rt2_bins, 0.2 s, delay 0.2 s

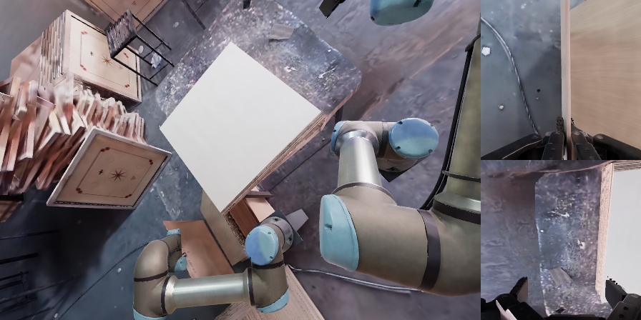R 370 -344 402, 46 1 -89, 1 100 2, 88. L 213 999 -281, -1 18 -98, 2 -98 -18, 5. Camera 2 -2 909, 37 22 -90, -54 -74 -40

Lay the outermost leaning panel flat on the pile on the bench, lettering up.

0 128 128 128 128 128 128 0 128 128 140 128 128 128 255
